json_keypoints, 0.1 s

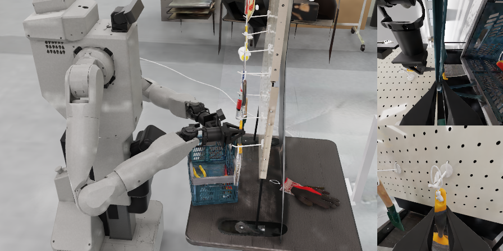R 584 -145 330, 96 28 1, 28 -96 1, 21. L 497 -72 256, 55 -84 -1, -1 0 -100, 12. Camera 523 -1534 1299, -9 82 -56, 99 11 0
{"right": {"points": [468.8, -178.7, 328.8, 578.4, -125.8, 329.8, 589.8, -165.0, 330.2]}, "left": {"points": [431.3, 29.0, 257.4, 496.8, -71.4, 240.6, 497.0, -71.6, 272.3]}}

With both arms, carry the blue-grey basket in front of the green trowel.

{"right": {"points": [469.1, -179.3, 319.4, 581.6, -136.4, 320.9, 587.2, -155.7, 321.0]}, "left": {"points": [431.4, 29.0, 257.4, 496.8, -71.5, 246.5, 497.0, -71.6, 266.5]}}
